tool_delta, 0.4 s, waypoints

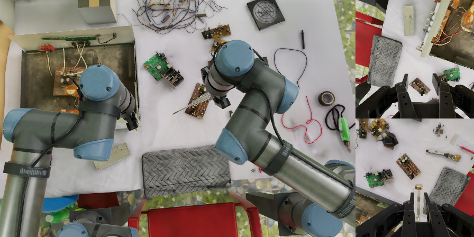R 103 897 259, -6 100 3, 47 5 -88, 20. L -143 884 194, 5 100 1, -42 2 91, 48. Camera 1222, 0 98 20, 100 0 0

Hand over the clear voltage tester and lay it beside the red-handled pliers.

R469481443497504533480 L400503441500499531501
